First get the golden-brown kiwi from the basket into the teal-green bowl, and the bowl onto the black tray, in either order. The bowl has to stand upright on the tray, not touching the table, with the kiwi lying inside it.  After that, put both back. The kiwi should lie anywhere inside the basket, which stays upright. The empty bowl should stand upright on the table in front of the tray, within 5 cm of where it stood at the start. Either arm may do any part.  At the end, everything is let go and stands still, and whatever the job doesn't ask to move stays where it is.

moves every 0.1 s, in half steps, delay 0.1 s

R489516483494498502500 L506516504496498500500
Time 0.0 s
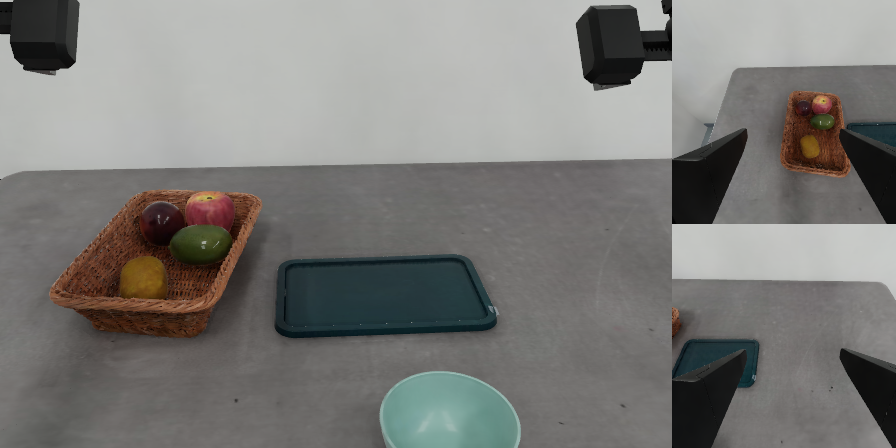C528 R574540398495565576600498508086 L423534390496562579600503502086

R479532467490494504500 L512530507490496498500
R461560438480488505489 L523560515480494497500
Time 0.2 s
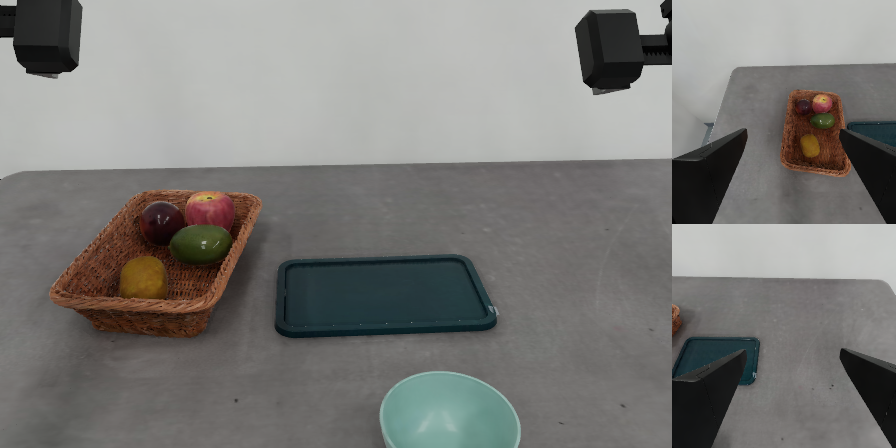C528 R573542396494567574600499509086 L424536390496563577600503503086

R449578420474486507489 L531578519474492497500
R442588407470484507489 L537594522468490497500
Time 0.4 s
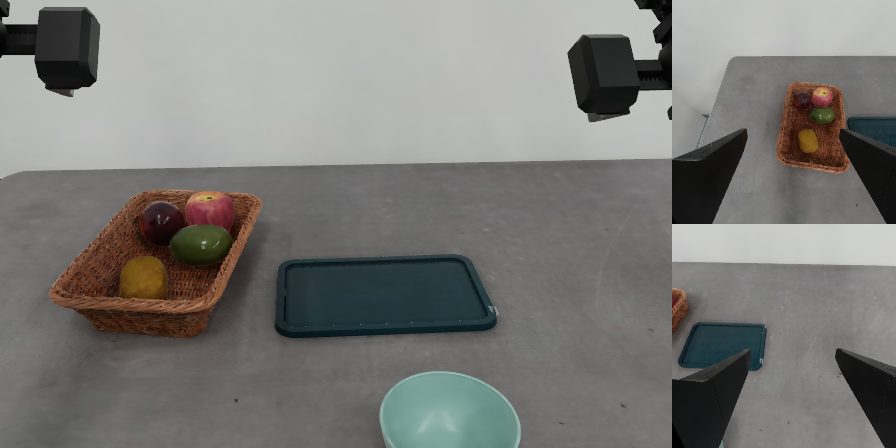C528 R569549389490572569599501513074 L427542392495569573600503505086

R442592405470484507500 L539600524466490495500
R440590405470484507486 L539602524466490495500
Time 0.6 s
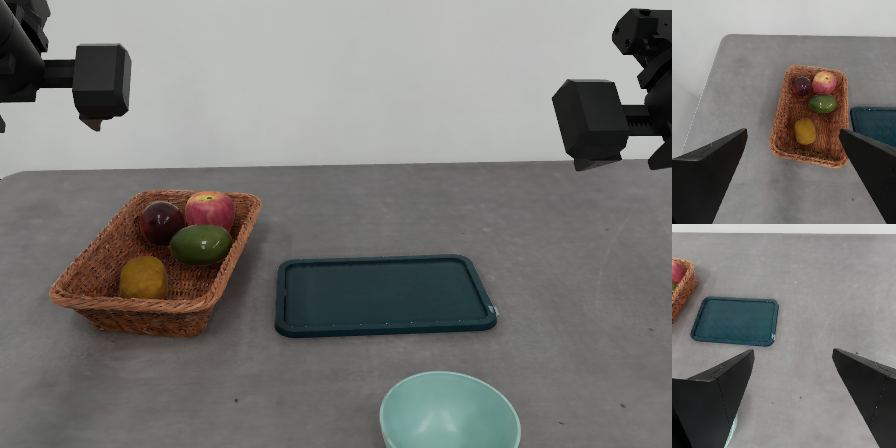C528 R563558380485579560598505518066 L430552394493577564600502508086

R442590405470484507500 L539600524466490495500
R442590405470484507486 L539594524468490495500
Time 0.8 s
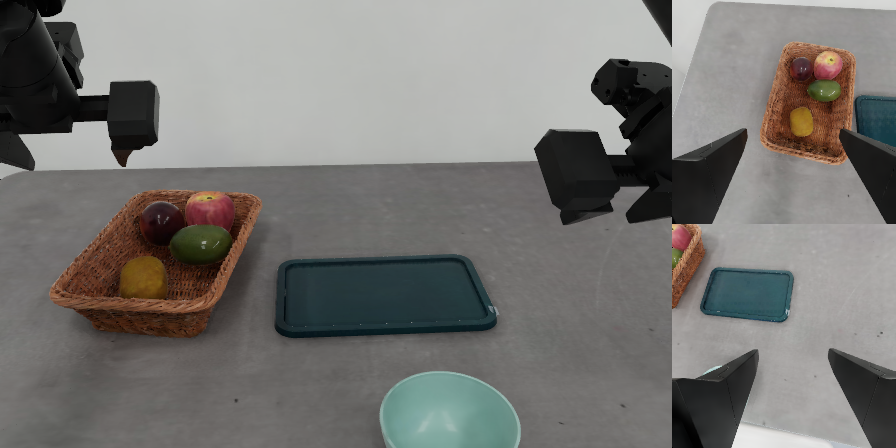C528 R556569368479585548597511524051 L435565397492585552599502512086

R442590405470484507500 L537588522470490497500
R451578420474488507489 L529572517476492497500
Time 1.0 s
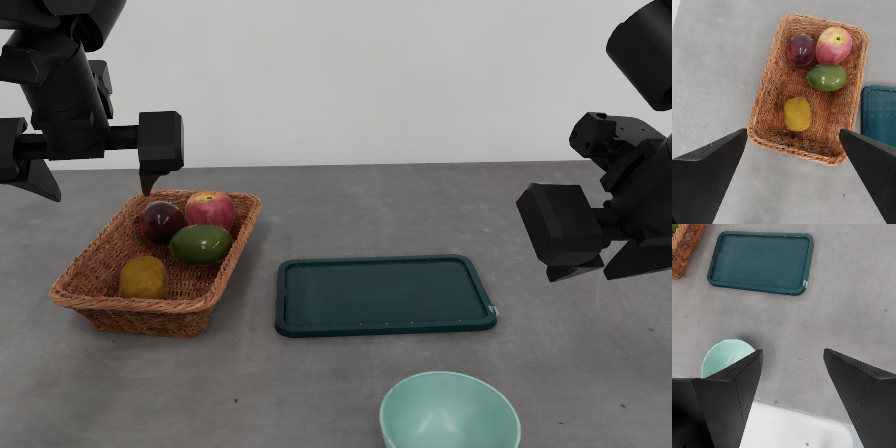C528 R552576361476588540595514527049 L438572399492589544599502514086

R459564432478488505500 L523558515480494497500
R472544453486492503494 L518540511486496497500
